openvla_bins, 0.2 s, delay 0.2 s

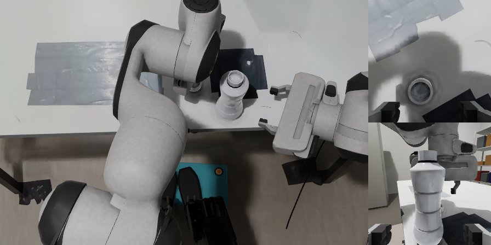R 200 -37 1130, -91 -25 32, 36 -87 35, 75. L 31 -135 1187, -1 35 94, 42 -85 32, 60. Camera 1127, 0 -37 -93

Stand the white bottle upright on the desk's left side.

128 128 128 128 128 128 254 128 128 128 128 128 128 195
